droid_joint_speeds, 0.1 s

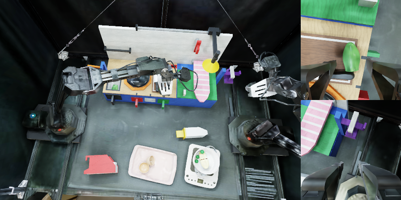R joints -51 -57 39 -9 78 20, 150 -382 275, 48 18 -86, 32 -95 -1, 25. L joints 20 31 -26 -1 77 12, 181 -24 146, 4 -13 -99, -99 -14 -2, 50. Camera -230 26 990, 38 1 -93, 6 -100 1

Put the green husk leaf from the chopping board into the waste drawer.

[0.00, 0.00, 0.00, 0.00, 0.00, 0.00, 0.57, 0.01, 0.04, 0.12, 0.00, -0.17, 0.01, 0.15]
